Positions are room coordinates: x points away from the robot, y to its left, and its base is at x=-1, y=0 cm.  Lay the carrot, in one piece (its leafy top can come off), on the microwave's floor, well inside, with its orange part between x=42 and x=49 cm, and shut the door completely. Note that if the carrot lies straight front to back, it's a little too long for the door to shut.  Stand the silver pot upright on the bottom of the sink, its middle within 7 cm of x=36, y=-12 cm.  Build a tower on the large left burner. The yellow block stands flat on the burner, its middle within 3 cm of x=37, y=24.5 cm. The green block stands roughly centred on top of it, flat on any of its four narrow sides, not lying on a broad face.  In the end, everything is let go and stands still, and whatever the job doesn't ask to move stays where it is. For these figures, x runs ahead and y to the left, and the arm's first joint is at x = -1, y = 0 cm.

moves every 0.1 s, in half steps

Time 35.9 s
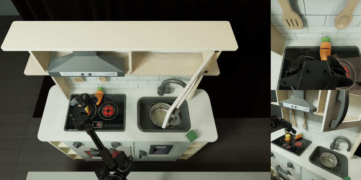C559 R446691353500573568400501499050

R530504521519510502500
R519498511511506501500
R517498510509504500500
R517498510513506502500
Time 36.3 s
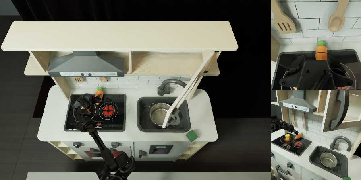C559 R449692356502567574400500503050

R519500511511506501500
R517502510509506500500
R517500510511506501500
R517502510509506500500
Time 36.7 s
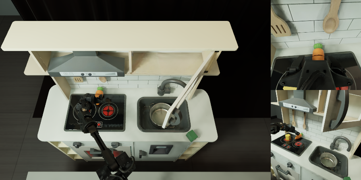C559 R451693358505561579400500506050

R515502510507506499500
R513500506
R507498503
R505496503
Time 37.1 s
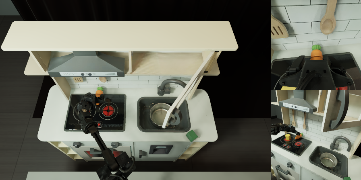C559 R452693358506559581400500508050

R505496503
R505494503
R504496502
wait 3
R502516505
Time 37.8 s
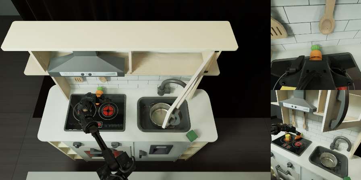C559 R453693359506558581400499509050

R501536512
R502546514
R505554513
R502544510
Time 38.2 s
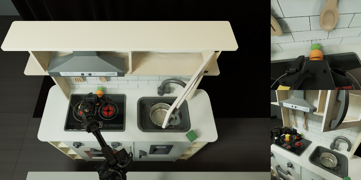C559 R453700362506557582400498509050

R503534508
R501522503498498499494
R500512500498498499494
R502504501498500499488
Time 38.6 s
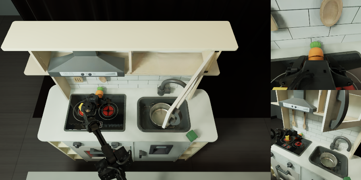C559 R453703362506558581400499508043

R501504498498500499488
R501504498500500500488
R501506498498500499488
R498506499498500499494
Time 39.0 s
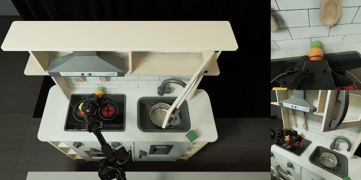C559 R453703362506558581400499508035

R500502500500500500494
R497488488498500499494
R494474475498498499504
R493454463
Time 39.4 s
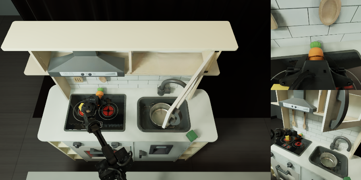C559 R454702360506560580400500508035

R494438457
R491452472
R494474488
R498492495
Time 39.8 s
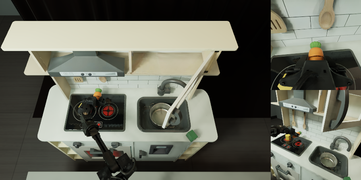C559 R453696356505559581400499507035

R499494497
R499494497
R497492496
R497494496
R499496497
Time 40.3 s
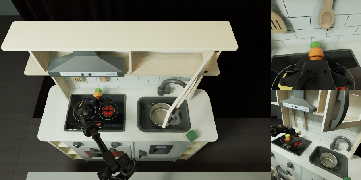C559 R453695356505559581400499507035

hold
hold
hold
R521478488501508498500
R542456478503516499500
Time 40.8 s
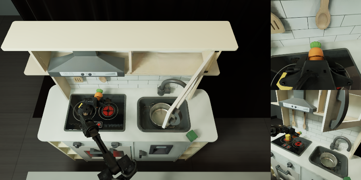C559 R455693354509559580401500511035

R562436468506524501500
R578428462506528501500
R582426459508528502500
R585424461508528502500
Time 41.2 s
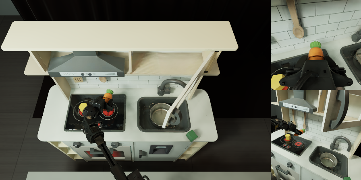C559 R469679346524556579404501529035

R588422465509528500500
R588418469509528500500
R588420473509526500500
R587420480509526500500
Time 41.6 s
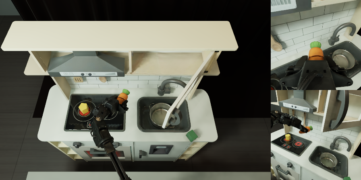C559 R486665339540553575411502546035

R588412487511526501500
R589412494511524501500
R589416505510524498500
R591420513509526495500
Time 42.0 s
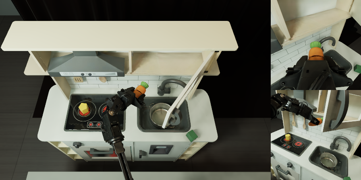C559 R503647338552547572419499559035

R591428528507528495500
R592436540506528492500
R580456547504524491500
R568472548504520491500
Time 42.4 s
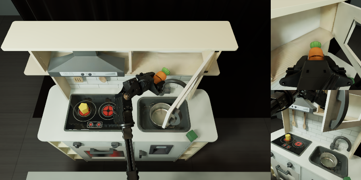C559 R518634344565540565429500571035

R562478547503520490500
R544488534502514492500
R544498539504514491500
R549498550508516488500
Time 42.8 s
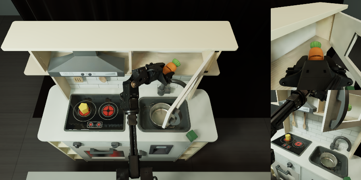C559 R526631351573535559437501577035

R559498557510518489500
R539506543505512494500
R537512538503510493500
R541508540504510491500
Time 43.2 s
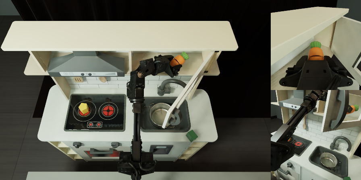C559 R533631359579530554443500582035

R544508539504510491500
R539514534503508493500
R524512520503504495500
R520508514
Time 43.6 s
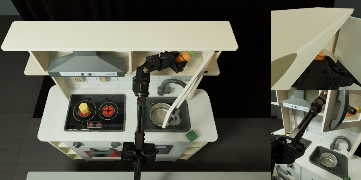C559 R538633364581526552446500584035

R520506514
R522506515
R523508513
R516508512
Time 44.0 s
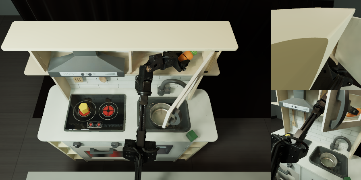C559 R541634366582525551447501585035

R515508510503502499500
R516510508
R517510506504502500500
R514504502504502500516
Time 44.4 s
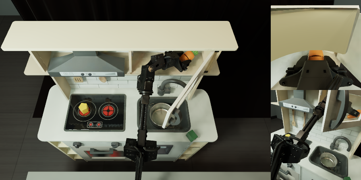C559 R543635367582525551447500585038

R510504503501502498516
R506502501501502498510
R505500503
R505502503
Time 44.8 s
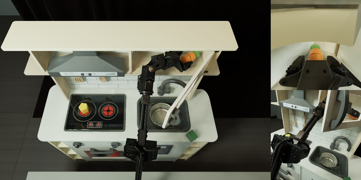C559 R543636368582525551447500585050

R506500501
R506498501
R504500502
hold
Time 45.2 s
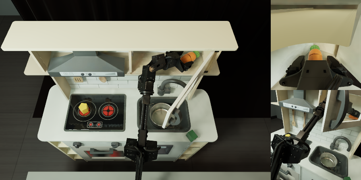C559 R544636367582525551448499585050

hold
hold
R477488487
R454476471
R456482477
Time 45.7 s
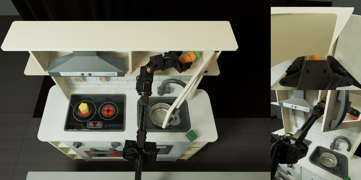C559 R541634365583523550448500586050

R448482466
R448490451
R454488453500500500500
R454488449504500497500
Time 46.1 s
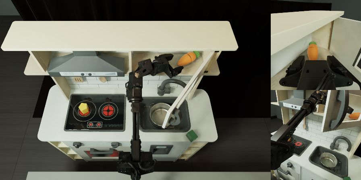C559 R532632358584522550449500586050

R452498442504500497500
R449502436502500496500
R461494452
R465496452503500499500
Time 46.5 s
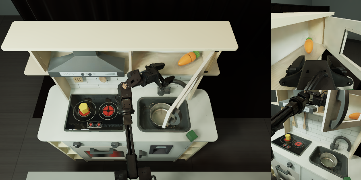C559 R525632348585519550449500586050

R464502441504504497500
R456502435503500495500
R465498452
R471498450504500497500
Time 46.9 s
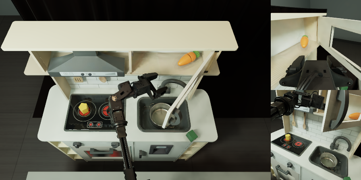C559 R519633338586515549451500587050

R470502437504504495500
R465502430505500494500
R474500452
R480500448504498497500
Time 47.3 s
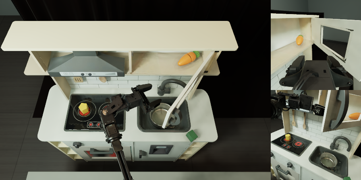C559 R514633327587510547452500588050

R481504433503502493500
R476502424506500492500
R483502448504498495500
R492504447504498495500
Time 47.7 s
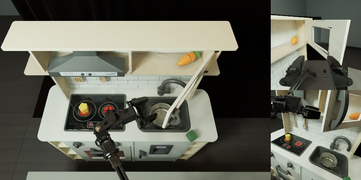C559 R511634315588504547453500589050

R498506435505500494500
R499504424507500495500
R499502446506498496500
R512506452504496495500
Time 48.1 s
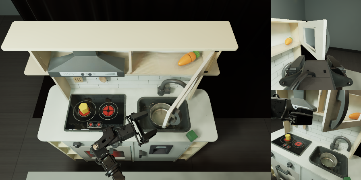C559 R511635304589498546454499589050

R528512442503498493500
R537510431505498494500
R525506452
R536504466504498497500
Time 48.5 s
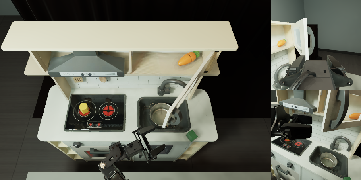C559 R516636293588493547453498588050

R554504466503500493500
R556504467503502495500
R563498475504504497500
R569494486503502495500
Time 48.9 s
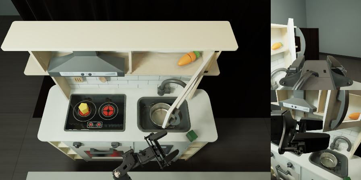C559 R527635291586486550449498586050

R574492489502510496500
R571490492504514497500
R561490498503512499500
R555492502501512498500
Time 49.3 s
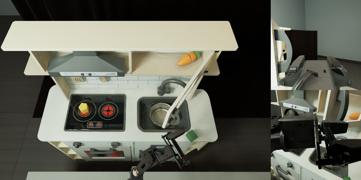C559 R538633291586483548451500587050

R542494509501510498500
R533498514500508500500
R504502520496498503500
R481506522496492505500
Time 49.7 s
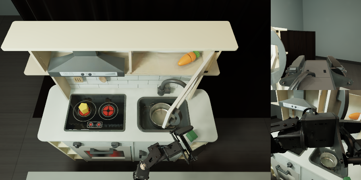C559 R542632294587483546453500588050

R467504526496484505500
R464506529495482506500
R463504531497482507500
R460506538497480507500
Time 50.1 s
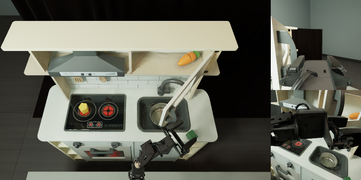C559 R536633299582486556444500583050

R457508544494478508500
R455508547492478507500
R455508552492476507500
R454510558492474507500
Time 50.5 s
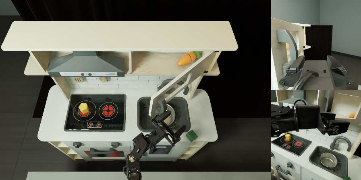C559 R529633308574492567433499574050

R458510564492474507500
R456510570490472506500
R464512571488474507500
R470510572488472506500
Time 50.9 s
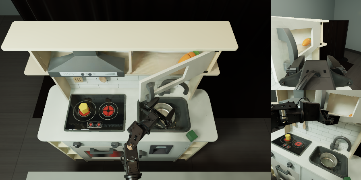C559 R521634321559500580420500559050

R478510574491476505500
R483510572490478506500
R489512550491486505500
R494510550494488504500
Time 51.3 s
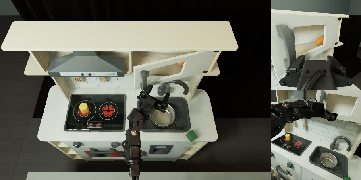C559 R518636334547506588412500547050

R491506560492482503500
R495508553494486504500
R501510545494490504500
R501506540495488502500
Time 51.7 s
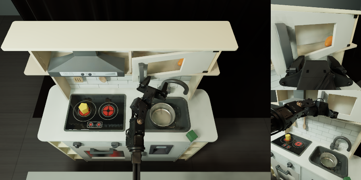C559 R516636344537511592407500537050

R500506538496490503500
R501506529496494503500
R500504522496494503500
R502504519
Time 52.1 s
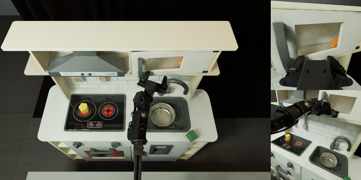C559 R516637349532513594405500533050

R501502516497498501500
R499504517497496501500
R500504518
R500506518497496501500
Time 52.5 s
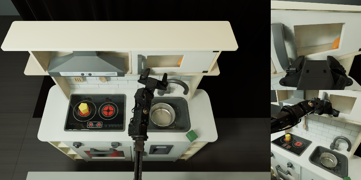C559 R516637352530514594405500531050

R498504513
R500504504
R499504502
R499504502
R499504502
R499504502
